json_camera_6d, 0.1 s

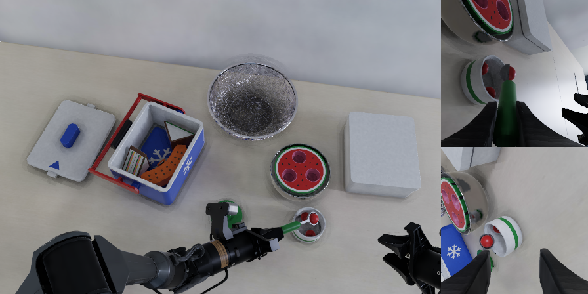R 327 197 856, -49 -17 86, 32 88 36, 40. L 106 172 879, 81 -19 55, 52 -17 -83, 16. Camera 963, 0 -46 -89
{"right": {"position": [0.327, 0.197, 0.856], "rotation": [0.814, -0.445, 0.372, 0.318, 0.879, 0.356], "gripper": 0.040}, "left": {"position": [0.106, 0.172, 0.879], "rotation": [-0.255, -0.966, 0.040, 0.524, -0.173, -0.834], "gripper": 0.016}}

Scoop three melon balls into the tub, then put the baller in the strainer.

{"right": {"position": [0.327, 0.197, 0.856], "rotation": [0.814, -0.446, 0.371, 0.318, 0.878, 0.357], "gripper": 0.040}, "left": {"position": [0.105, 0.177, 0.893], "rotation": [-0.130, -0.979, -0.157, 0.577, 0.054, -0.815], "gripper": 0.001}}
